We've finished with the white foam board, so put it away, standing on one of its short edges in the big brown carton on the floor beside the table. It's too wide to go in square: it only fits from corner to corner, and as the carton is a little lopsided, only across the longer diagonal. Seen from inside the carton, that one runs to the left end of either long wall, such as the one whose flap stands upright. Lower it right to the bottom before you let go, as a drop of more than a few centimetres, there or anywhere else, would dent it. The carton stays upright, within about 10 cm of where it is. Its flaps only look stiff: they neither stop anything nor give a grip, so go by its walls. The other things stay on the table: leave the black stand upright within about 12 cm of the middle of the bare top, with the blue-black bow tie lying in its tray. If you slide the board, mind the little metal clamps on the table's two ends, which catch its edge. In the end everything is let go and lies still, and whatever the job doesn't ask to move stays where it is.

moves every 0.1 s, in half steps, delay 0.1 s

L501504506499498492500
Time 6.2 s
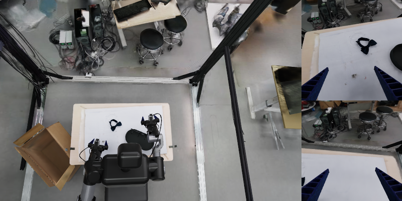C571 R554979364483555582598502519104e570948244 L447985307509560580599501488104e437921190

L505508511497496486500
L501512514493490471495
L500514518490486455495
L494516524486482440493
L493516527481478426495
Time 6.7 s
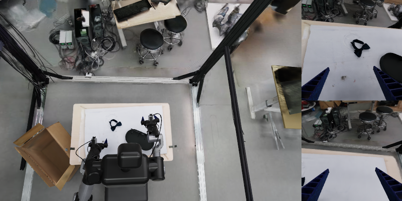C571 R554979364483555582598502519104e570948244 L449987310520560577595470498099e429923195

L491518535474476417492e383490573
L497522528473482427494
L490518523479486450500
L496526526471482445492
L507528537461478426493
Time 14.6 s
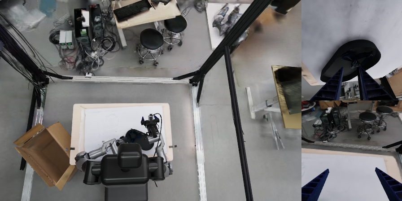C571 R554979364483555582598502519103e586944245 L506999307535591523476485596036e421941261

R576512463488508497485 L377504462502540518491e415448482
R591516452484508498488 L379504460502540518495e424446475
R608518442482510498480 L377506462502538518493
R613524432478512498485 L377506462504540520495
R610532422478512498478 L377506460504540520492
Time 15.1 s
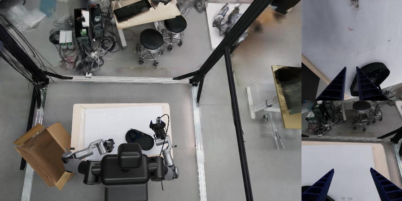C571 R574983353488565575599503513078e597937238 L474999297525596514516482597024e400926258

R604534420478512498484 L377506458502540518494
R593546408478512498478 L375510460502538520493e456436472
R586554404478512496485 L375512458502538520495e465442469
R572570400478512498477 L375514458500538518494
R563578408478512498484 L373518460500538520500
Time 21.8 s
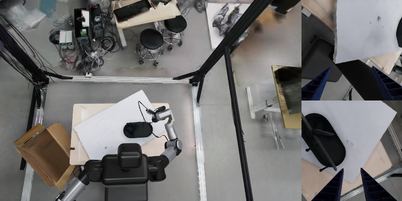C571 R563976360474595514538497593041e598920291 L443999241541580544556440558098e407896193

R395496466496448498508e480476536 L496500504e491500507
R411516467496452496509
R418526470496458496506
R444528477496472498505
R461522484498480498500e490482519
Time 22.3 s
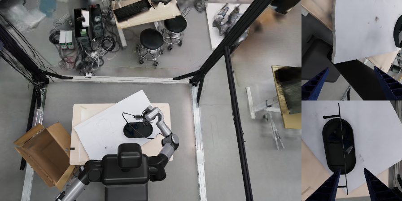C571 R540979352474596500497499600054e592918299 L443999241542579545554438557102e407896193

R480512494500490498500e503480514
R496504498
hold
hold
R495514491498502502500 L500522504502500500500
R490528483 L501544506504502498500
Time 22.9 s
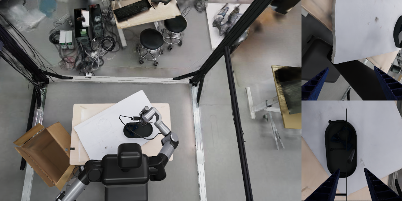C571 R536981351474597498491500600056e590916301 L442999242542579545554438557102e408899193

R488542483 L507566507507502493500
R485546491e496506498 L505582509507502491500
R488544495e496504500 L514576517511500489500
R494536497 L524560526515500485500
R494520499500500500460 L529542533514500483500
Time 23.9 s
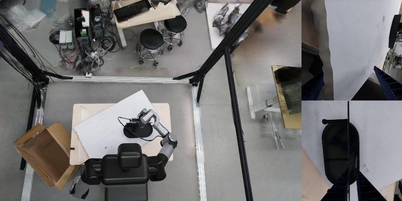C571 R533992349474597498492500600018e589919300 L454999255556560558542420543102e423933208

R498480498500500500484e511480509 L515504515
R498458498 L508500503
R496440502 L504498500
R495434508 L504498500
R495458506 L504498500
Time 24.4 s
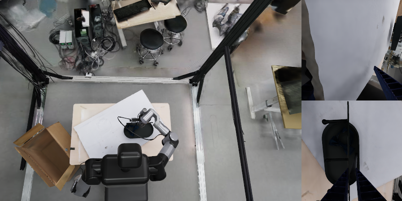C571 R533985348475597497492501600018e591915301 L456999257556558559541419541102e424935210

R495484506 L504498500
R498494504
R498494502
R498494502
R498494502
R498496504
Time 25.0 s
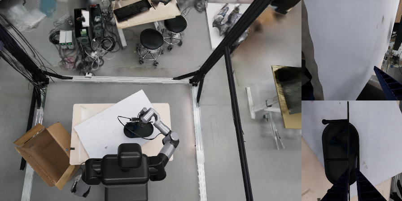C571 R533982348474597497492501600018e591914302 L456999257557558559540418541102e424935210

R498498502
hold
hold
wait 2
R506484499 L500500500500500500460
R514468497500504500490 L500500500500500500460
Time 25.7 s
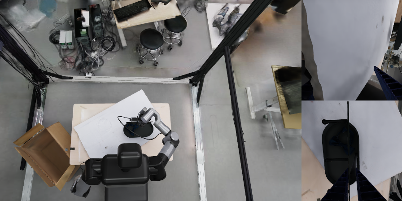C571 R533981348474597497492501600018e592913302 L456999257557558559540418541096e425935210

R524448496500506500490 L500500500500500500460
R529438495500506500490 L496504496500500502460
R541426494502508500490 L496492496502500498460
R551416493502510500490e553440489 L498478496504500496460
R561412488502510500490e560428484 L496464496507498495460
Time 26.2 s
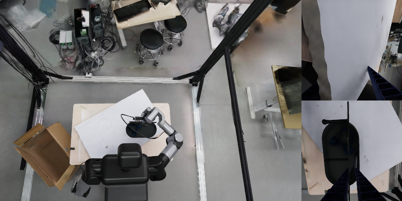C571 R541966346474596498499501600018e600906300 L457999257558555560539417540073e425935210

R567412488502510500490 L494458497507498493460
R567416488502510500490 L492452497509500493460
R567424488502512498490 L492448497511500491460
R557442487500510498490e539438468 L492440497511500489460
R549456489500506500490e535440469 L492436497511500489460
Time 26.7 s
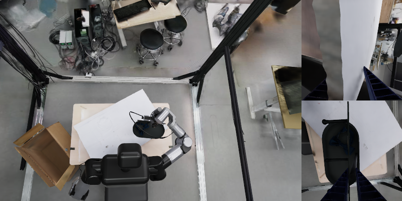C571 R557945342474596501508501600018e612891294 L457999257562545564531411533053e422930204

R539466494502504500490 L494426499513500489460
R533472495500504500490 L498420500513500487460
R516484498 L498410502515500487460
R508496501e505478492 L498404502515498485464
Re505476494 L474402503513494489469
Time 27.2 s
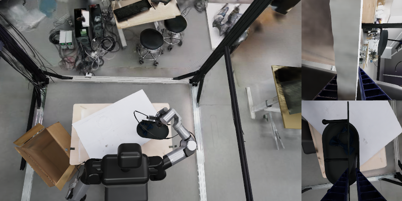C571 R565938340473596502511501599018e618882289 L457999257566529569520404521029e419921198

R506500503 L447406505511490495475e468436475
L423412505506486501479e466428477
L418416500504484500480
L415412502506484503481
L415412502506484505481
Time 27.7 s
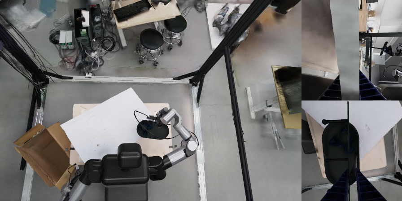C571 R565938340474596502511501599018e618879288 L440983258558524578516403518020e414904191

Re502482496 L416412498501484506490
Re502480496 L416412498501486506490e478414494
L416410498501486508490e480412500
L420410496499486508490
L422406495499486510490
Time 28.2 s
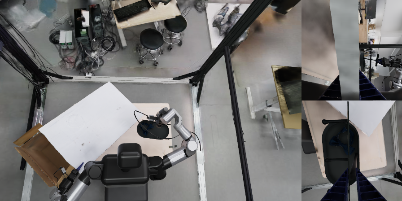C571 R565938341474596502511501599018e618878288 L417962257544528586520404521020e410883189

L424406497499488512490
L426402497497488512490
L428400495497486512490
L432398494497486512490
L436398494497488514490
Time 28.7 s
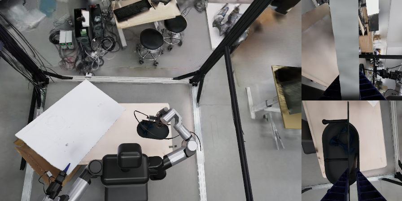C571 R565938340474596502511501599018e618877288 L397939255528536589526408529020e413861190

Re500486498 L440396494494488516490
Re500486498 L442394494493486515490
L444390495493486515490
L448388495493488515490
L450388495490488517490
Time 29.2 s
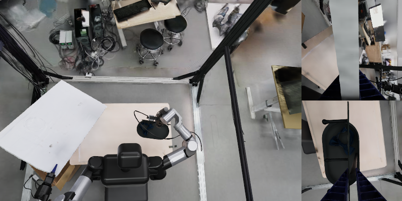C571 R565938341474596502511501599018e618876287 L380913252510546588533415540020e422842195

L452388495490488519490e555456511
L456386496486488521490e559464510
L456382500486488525490
L458390498479488526490
L460396498475490526490
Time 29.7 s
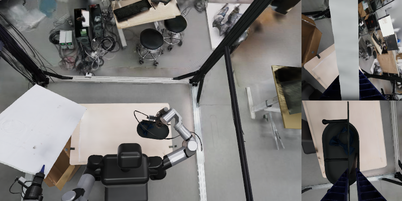C571 R565938340474596502511501599018e618875287 L368885251490557581541428556020e434830201

L462420496474494524490e521474528
L464440495472498523490e511492507
L469466493472506521490
L471482493472512521490
L479504492470516517490
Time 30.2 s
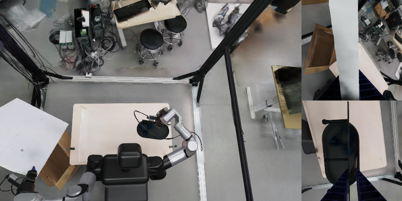C571 R565938340474596502511501599018e618876288 L359871248475573563552455572020e438824207

L485508493472518517490
R482510500 L491512489474522516490e491508491
R466522501500502500490 L497514486475524514490e491512485
R442538500 L504512484479526512490
R430548499500502500490 L508510479481526512490
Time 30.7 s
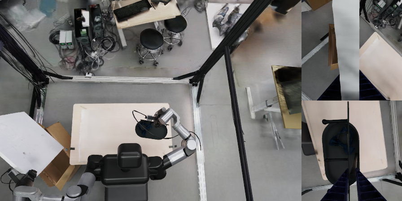C571 R561941341474596503513501599018e616878290 L355875242474584547570483570020e436825207

R410560497500502500490 L513510473483524510490
R398566498500502500490 L515506471485524509490e503524468
R390570497500502500490 L515504471487524509490e502530460
R390572499 L514500477491524509490
R392574500500502500490 L515500473491520507490
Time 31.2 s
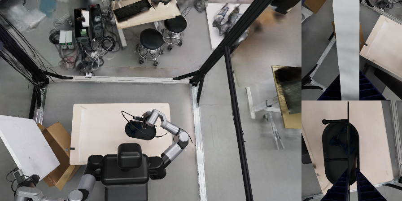C571 R536958341474597504516500599018e604890302 L358878234475589538584501554020e437828202

R392572500500504500490 L517502473493518505490
R401578501 L514502475495516506490
R409584501500502500490 L514502477495514506490
R440584500 L512502481496512504490
R462580498e457554492 L511502485496510502490
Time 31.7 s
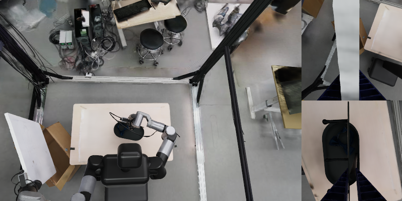C571 R511978342474596505519500598018e584903311 L361879227475590536591509540020e439831198

R486566497e475544488 L509502489498508502490
R490548495498504502490 L507500489498506502490
R494524499 L507500495
R498510496 L504498500
R498502496
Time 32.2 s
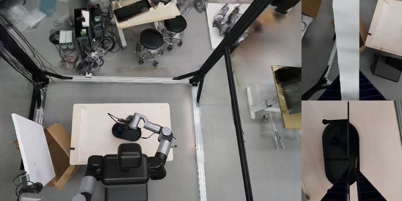C571 R508990342474596505521500598018e579911309 L362879224476591535593511535020e440832197

R496502498
R496502498
R496502498
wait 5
R500512498500498498490 L500510496
R498524498 L501520494
R500528498 L501534490
R502524500 L501542488
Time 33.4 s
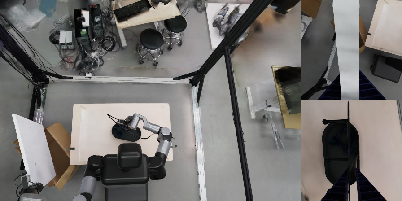C571 R507993342475597505520500598018e578912309 L363881223476590535593511535020e441833196

R504520502 L501550488496500500490
R504518500 L499554490
R502510500 L498550498494500497490
R502504500 L497546506492500497490e493494505
R502502502498500500540 L492548517492500497490
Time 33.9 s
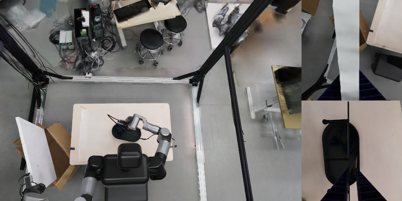C571 R507997342475597505520500598018e577914308 L362893222476592532593512535020e441835193

R502500502500500500540 L490550523494500495490
R502500502500500500540 L483558529494500495490
R504502500500500498540 L475564528494500495490
R510486499500500498540 L473574526497500494490
R512468497500500498531 L472580521497500494490e444522499
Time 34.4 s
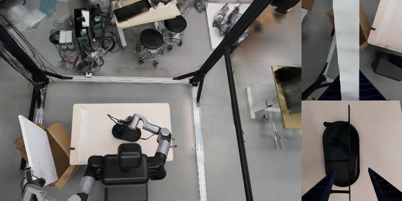C571 R507996342475597505519500598081e578913308 L357907228478594527593511535020e434835195

R516442498500500500514 L472590515497500494490e444530497
R520426496 L473596513
R547424490 L475606506501502494490
R568430480 L478612500501502494490
R589456472e586480462 L478614498500500496490
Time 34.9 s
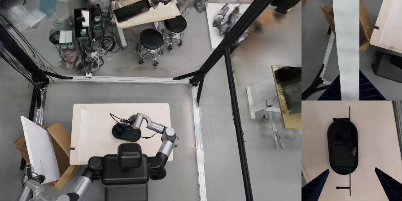C571 R516981340475597505520500598103e587907308 L349931231482595526593508535020e420843196

R598476467e589488448 L480614496500500496490e442540515
R590488466 L484616498e442542517
R575488473 L484614494498500496490
R554492479 L488614497
R540494484 L490616499
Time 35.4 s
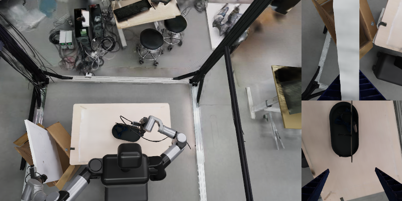C571 R537975334475597505520500598103e606901298 L344960230485595526594505535020e406856198

R519498490 L492614499500500498490
R506500497 L494612499
L494604501
L494596501498500498490e472572523
L494584503e476566524
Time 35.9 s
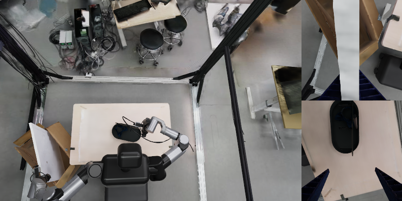C571 R541974332475597505520500598103e610899295 L342988230486595526593504536020e397875201

L494576503
L496564504
L498556502
L498542502
L500534500
